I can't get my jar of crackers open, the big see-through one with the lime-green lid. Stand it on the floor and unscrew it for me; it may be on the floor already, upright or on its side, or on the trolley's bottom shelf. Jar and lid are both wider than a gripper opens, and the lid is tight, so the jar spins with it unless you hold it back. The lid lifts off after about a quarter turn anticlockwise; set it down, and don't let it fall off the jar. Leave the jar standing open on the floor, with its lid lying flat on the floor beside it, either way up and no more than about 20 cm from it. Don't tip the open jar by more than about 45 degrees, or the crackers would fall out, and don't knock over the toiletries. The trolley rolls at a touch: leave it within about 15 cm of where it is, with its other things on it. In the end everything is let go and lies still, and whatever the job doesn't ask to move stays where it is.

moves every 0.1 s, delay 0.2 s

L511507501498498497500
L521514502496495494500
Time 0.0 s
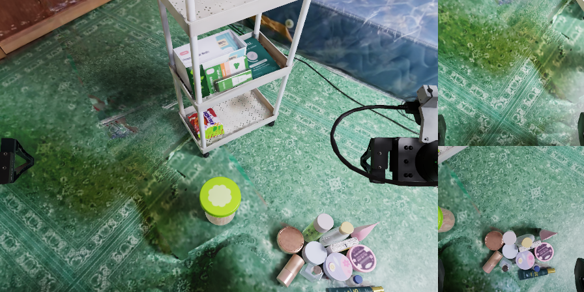C558 R573603304502587549600501495098 L403602305499588548600502498098

L540525504493490490500
L553528504493485489500
L561531503491480488500
L560532501490476488500
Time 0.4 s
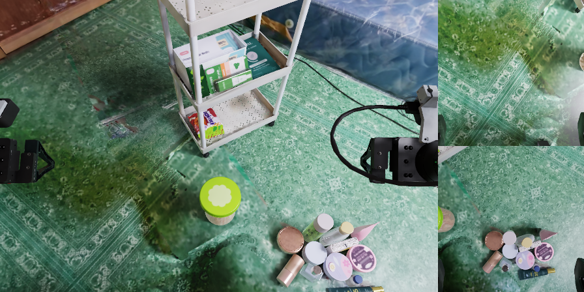C558 R573603304502587549600501495098 L412610307504591541600495500098

L558535502489474490500
L556536502488473491500
L556535502488472494500
L555535503489471495500
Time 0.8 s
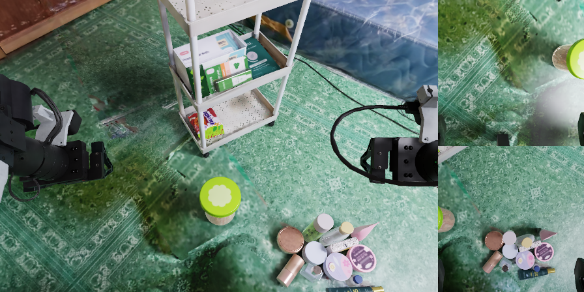C558 R573603304502587549600501495098 L437624308511595528597484516098

L554538505489471498500
L554542505488470499500
L554543505489470501500
L554542505490470503500
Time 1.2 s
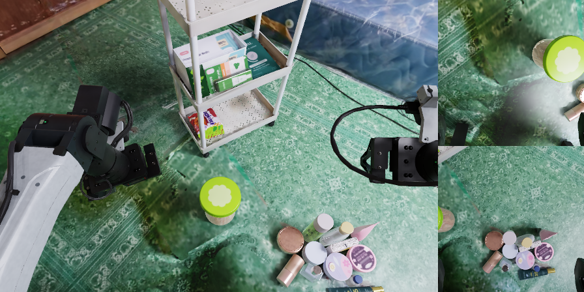C558 R573603304502587549600501495098 L456634310510597520593484533098

L554542505492471505500
L554541507494472506500
L555537510498472507500
L557533514502473507500
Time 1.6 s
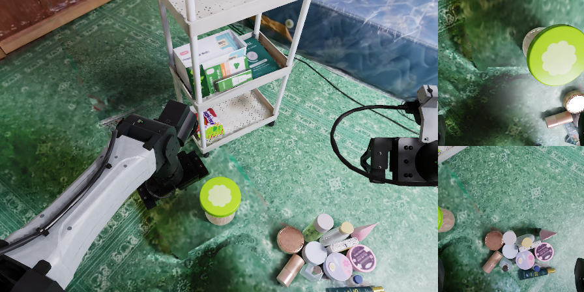C558 R573603304502587549600501495098 L476649310503600508584493554098

L558532515505473507500
L558532515506474508500
L550528514506476507500
L542523513507479506500
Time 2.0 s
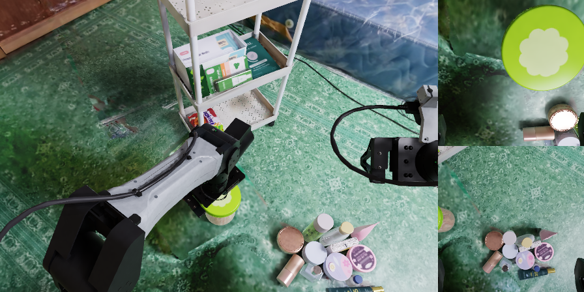C558 R573603304502587549600501495098 L499665312492600504570503571098

L530515512507483505500
L522510510506486504500
L514506507505490503500
L510504506505493503500
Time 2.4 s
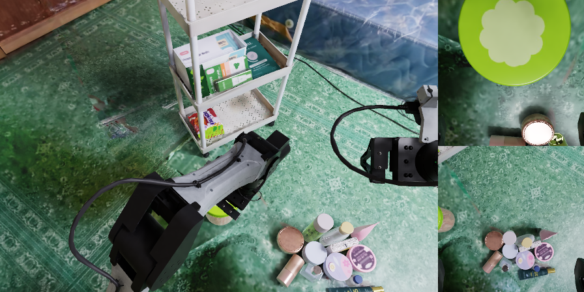C558 R573603304502587549600501495098 L512673314486599507558503581098

L505501504504495502500
L504500504503497502500
L502499503502498502500
L502499503
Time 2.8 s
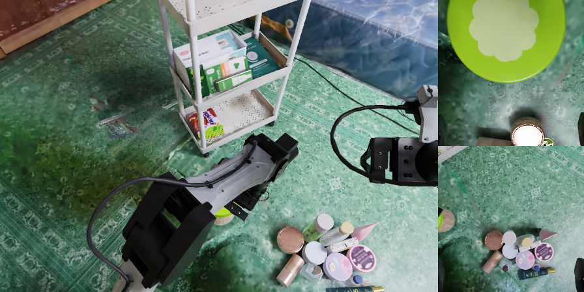C558 R573603304502587549600501495098 L514674315485599508555501584098

L502500503
L502500503
L502500503
L502500502
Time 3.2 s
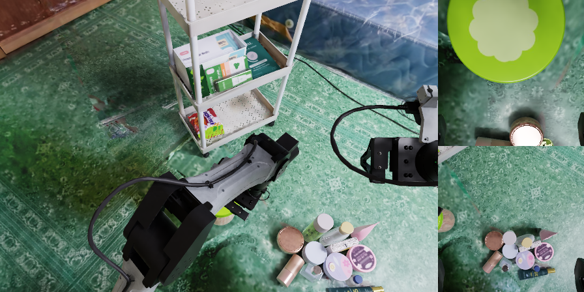C558 R573603304502587549600501495098 L514674315485598508554502584098

L502499502
L501499502
L502500502
L502499502
L501500502
L502500503
L502500502
L502500503
L502499503
L502499503
L501500502
L501500502
L501500502
L501500502
L501500502
L501500502
L501500502
L504514498501499500467
L506529494500499498467
L504531491499499499484
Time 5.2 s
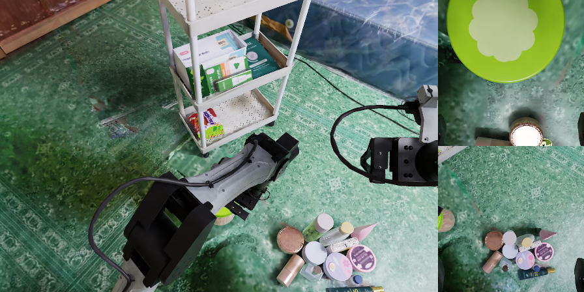C558 R573603304502587549600501495098 L514674315485598508554501584090

L499538487497499502500
L501541488498499502500
L498545491501499506500
L494545492502499510500
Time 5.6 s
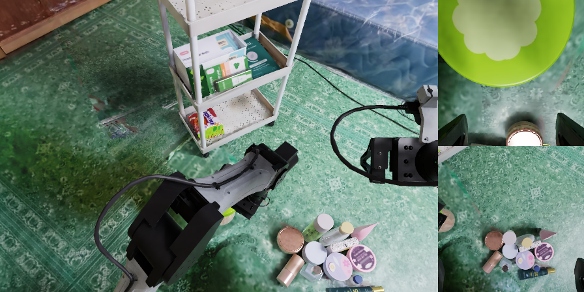C558 R573603304502587549600501495098 L516684315487599510554498584066

L491543496505499513500
L489541500508499515500
L486533503509499516500
L484525506510499516500
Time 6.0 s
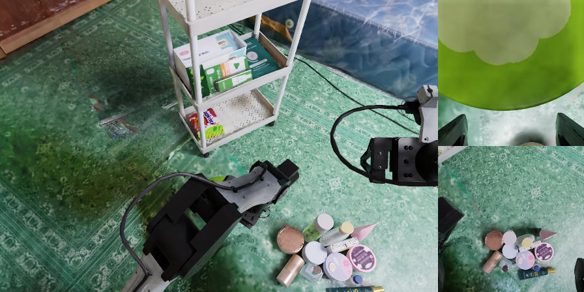C558 R573603304502587549600501495098 L516696313479597512554501584066

L485512512512499515500
L486503516513499514500
L487498517512499511500
L484497515510499510500
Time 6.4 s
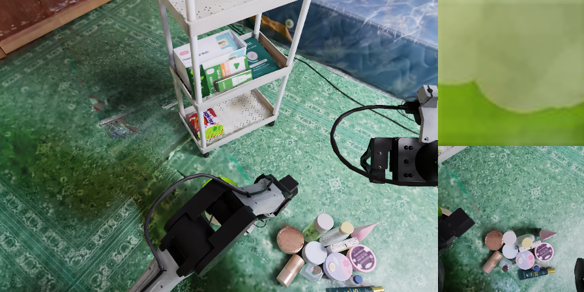C558 R573603304502587549600501495098 L511705313464591519554504584066

L479498514507500508500
L474499513505500506500
L467500512503500505500
L461497513501500504500
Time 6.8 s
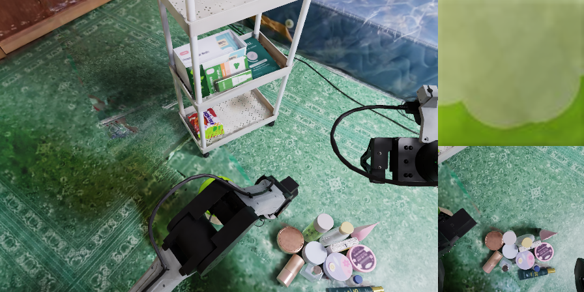C558 R573603304502587549600501495098 L508705316458587526554501584066

L462492516
L466487517
L469486517503502501500
L468486517503502501500
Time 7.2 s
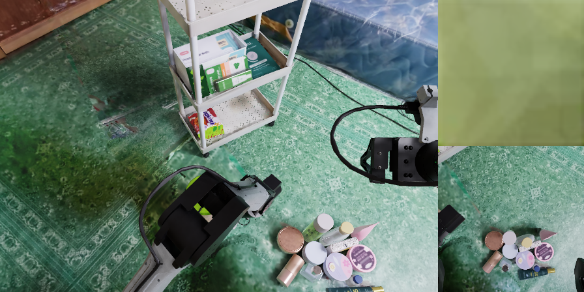C558 R573603304502587549600501495098 L497708319455586525552503585066

L467486517503502502500
L466486517502502502500
L466487516502502502500
L466487516502502502500
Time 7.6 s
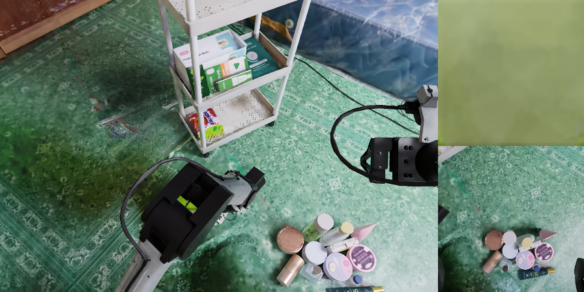C558 R573603304502587549600501495098 L486708323456586525552502585066

L468487515502502502500
L472487514502502502500
L476487512502502502500
L484487509502502502500
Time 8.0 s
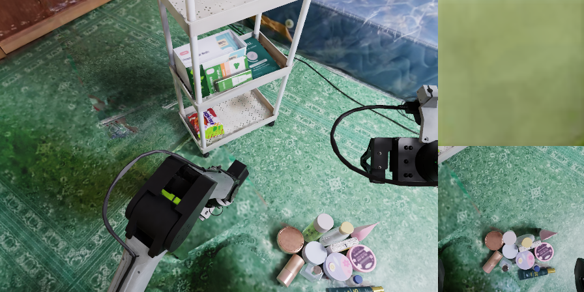C558 R573603304502587549600501495098 L478708326456586525552502585066

L486487509503502502500
L487487509503501502500
L486487509503501501500
L485487510503501501500
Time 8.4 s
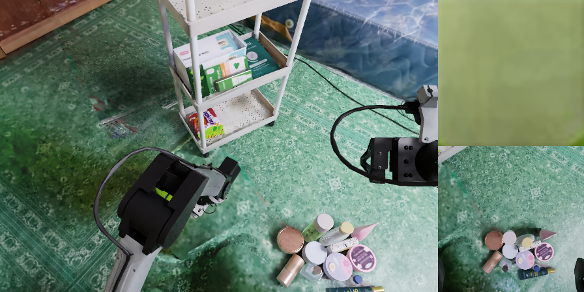C558 R573603304502587549600501495098 L474707327456586525553503585066

L485487509503501501500
L486488509503500502500
L488488508503500502500
L490488507503500501500
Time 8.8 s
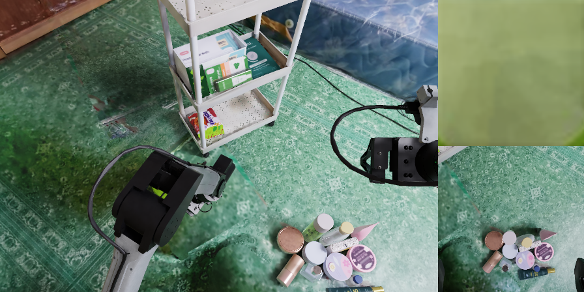C558 R573603304502587549600501495098 L471707329456586525554503584066

L492488506503500501500
L493488506503500501500
L494488506503500501500
L494488506503500501500
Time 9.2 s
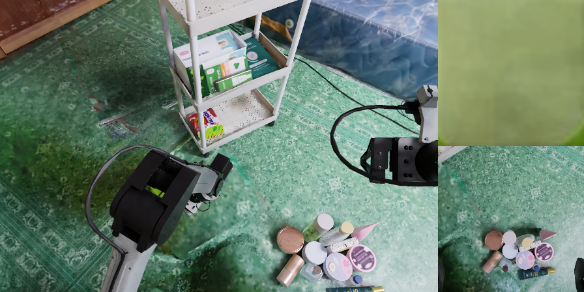C558 R573603304502587549600501495098 L470707329456586525554503584066

L494488505503500501500
L494488506504500501500
L494488505504500501500
L494488505503500501500
L495488505503500501500
L495488506503500501500
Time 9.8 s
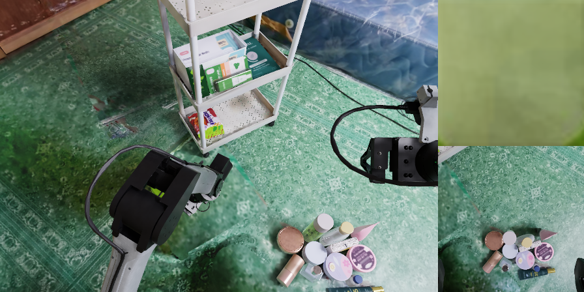C558 R573603304502587549600501495098 L470707329456586525554503584066

L495488506503500501500
L495488506503500501500
L495488505503500501500
L495488506503500501500
L495489505503499501500
L496490505503499501500
L496490505503499501500
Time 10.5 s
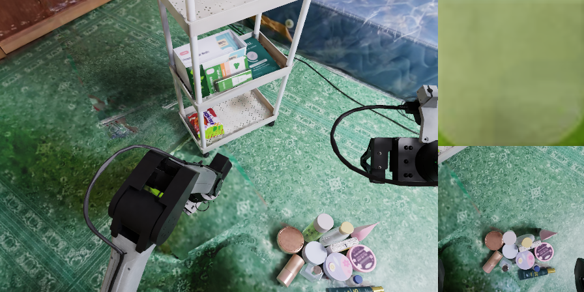C558 R573603304502587549600501495098 L469707330456586525554503584066

L496490505503500501500
L496490505503500501500
L496490504503499501500
L496490504503499501500
L496490504503499501500
L496490505503500501500
L496490505503500501500
L496491504
R496511504502499497500 L504491499499500497533
R492521508504497494500 L511489494497500493533
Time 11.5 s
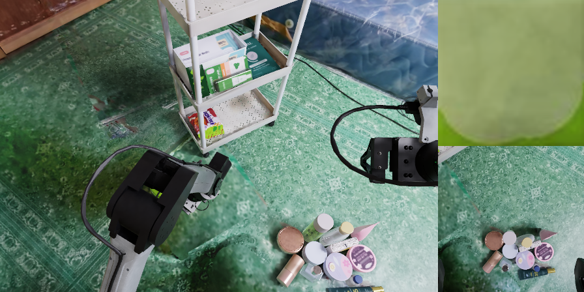C558 R573603304502587549600501495098 L469706330456586526554502584066

R480537510506496491500 L517487491495500488515
R472546511508495489500 L523487489493500485500
R465551509509497489500 L522482488492500484500
R465551509509499489500 L520476490491499483500
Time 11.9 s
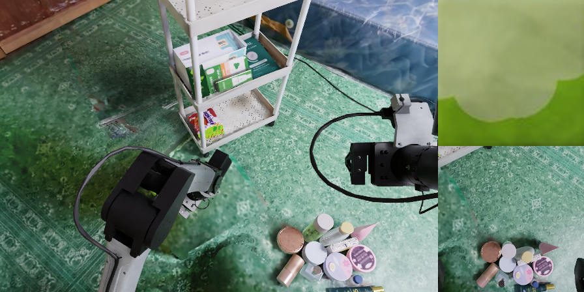C558 R568611309503583556600495502098 L471703329460589524554502584098

R463549507509501491500 L518467495493499482500
R463547506510502492500 L517460501494499482500
R461545504510503493500 L516456507494502482500
R461543503511504494500 L515456510494505483500
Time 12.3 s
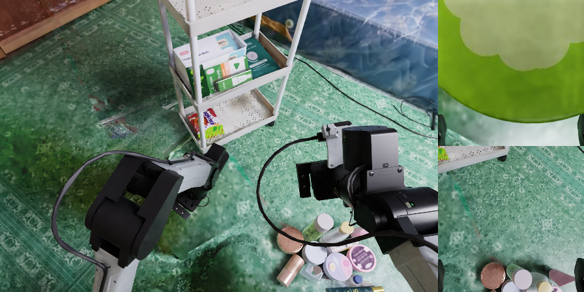C558 R552629315505575566598485510098 L473695324471595513553505585098

R460543502511505496500 L509458517494513486500
R460546501510505496500 L503460523494520488500
R459545499510505497500 L498464530495527490500
R459544498510505498500 L495467533496532492500
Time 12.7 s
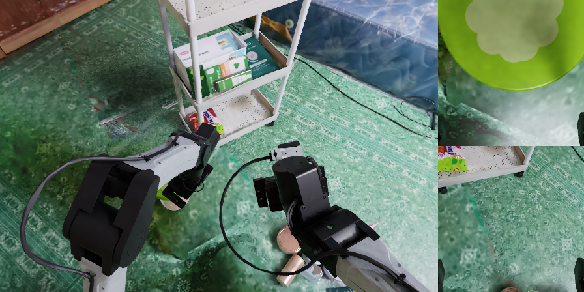C558 R533643317504565576597480512098 L474682326482598505557506582098

R459543496510505499500 L493476533495536493500
R459543495511504500500 L492486532494537494500
R459542493511504501500 L491498530492538495500
R459543492511504501500 L491502530493538495500
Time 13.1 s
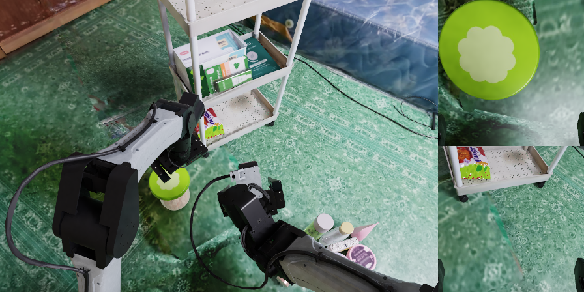C558 R512660318500553585597480512098 L469668338490599505580505560098

R458542492511503502500 L491506531494539494500
R456539494512503503500 L491509531495539493500
R451534496513502506500 L493512527495535494500
R450534496513502507500 L495515522496530494500
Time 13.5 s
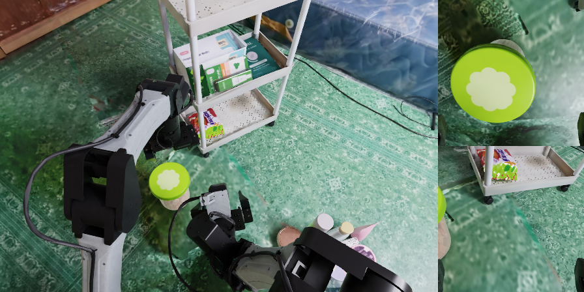C558 R495676315497544590597481513098 L463667348493600502596506529098

R451537495512502508500 L499514517497524494500
R452538495512502509500 L501513513497519494500
R459533496510501508500 L503512509498514495500
R467528497508501507500 L505511506498510496500
